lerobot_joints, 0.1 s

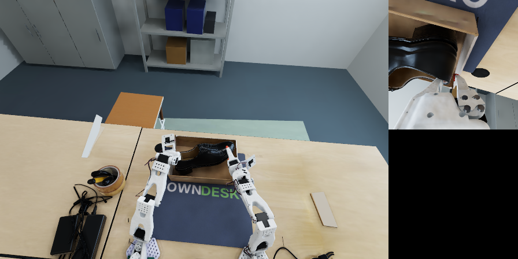R joints -19 12 9 3 11, 342 -104 83, 88 20 -43, -36 -31 -88, 64. L joints 10 34 -56 78 119, 316 129 89, 53 -11 -84, -15 96 -22, 13. Camera -76 33 766, 63 2 -78, 7 -100 3
{"right_j1.pos": -19.3, "right_j2.pos": 11.8, "right_j3.pos": 8.9, "right_j4.pos": 2.5, "right_j5.pos": 11.1, "right_grip.pos": 55, "left_j1.pos": 10.1, "left_j2.pos": 33.8, "left_j3.pos": -55.6, "left_j4.pos": 78.4, "left_j5.pos": 118.7, "left_grip.pos": 11}

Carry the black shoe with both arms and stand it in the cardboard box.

{"right_j1.pos": -19.7, "right_j2.pos": 6.3, "right_j3.pos": 11.8, "right_j4.pos": 8.7, "right_j5.pos": 10.7, "right_grip.pos": 55, "left_j1.pos": 9.9, "left_j2.pos": 33.9, "left_j3.pos": -58.0, "left_j4.pos": 77.7, "left_j5.pos": 119.1, "left_grip.pos": 0}
